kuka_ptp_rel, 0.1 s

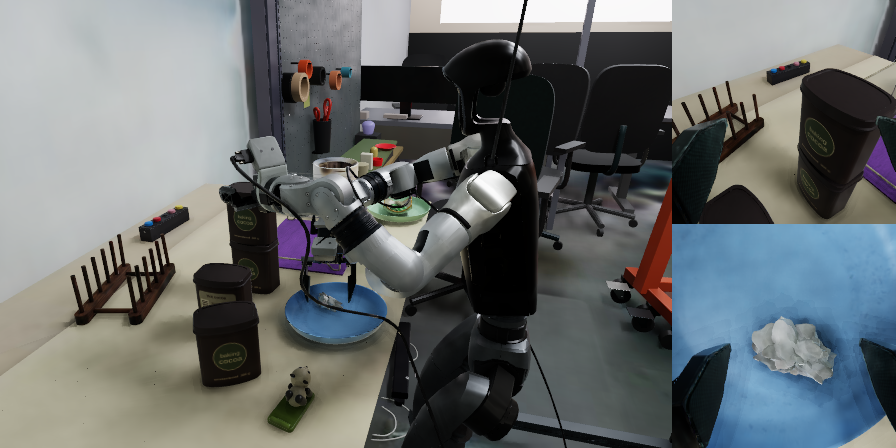R joints -81 -4 67 35 21 40 53, 269 125 29, -12 49 -87, 97 24 -1, 76. L joints -46 56 13 -3 -47 54 -32, 396 186 258, 81 -56 -19, -57 -82 2, 85. Camera -10 859 506, 31 -87 -38, -94 -34 0

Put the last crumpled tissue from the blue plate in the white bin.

R: PTP_REL {A1 0.12, A2 0.15, A3 -0.03, A4 0.63, A5 0.04, A6 -0.46, A7 0.15}
R: GRIP(35.8)
